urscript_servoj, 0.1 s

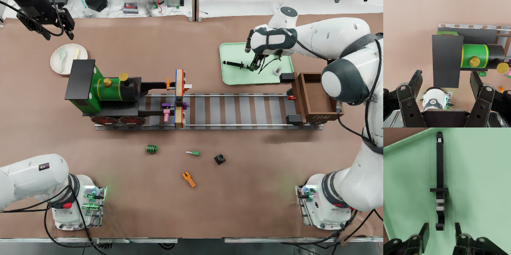R joints 26 39 -9 -101 24 141 -71, 629 -294 36, 0 15 -99, 96 -28 -5, 38. L joints 18 -22 -24 -114 -8 95 -4, 444 451 457, 0 0 -100, 3 -100 0, 70. Camera -92 21 1039, 35 1 -94, 0 -100 -1
servoj([0.4567, 0.6758, -0.1611, -1.7638, 0.4141, 2.4636, -1.2411]) # right
rq_move(141) # right
servoj([0.3109, -0.3860, -0.4155, -1.9951, -0.1437, 1.6599, -0.0778]) # left
rq_move(46) # left

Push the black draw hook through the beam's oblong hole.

servoj([0.4431, 0.7019, -0.1395, -1.7451, 0.4408, 2.4801, -1.2521]) # right
rq_move(142) # right
